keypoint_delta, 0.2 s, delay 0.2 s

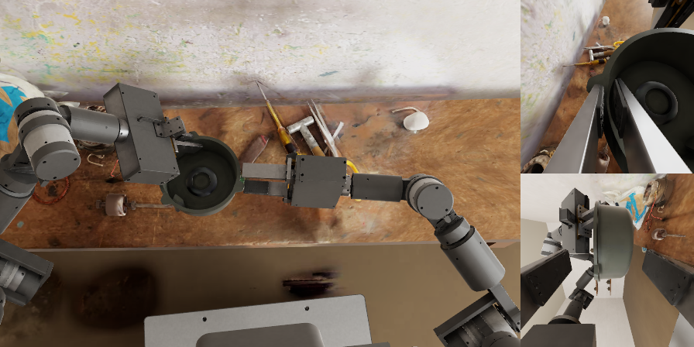R -17 923 312, -100 0 7, 0 100 -1, 79. L -123 918 378, 61 77 18, 30 -1 -95, 9. Camera 1195, 0 94 33, 100 0 0

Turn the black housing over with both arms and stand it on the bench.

R510496499501513500501486500 L499497501499499508504499492
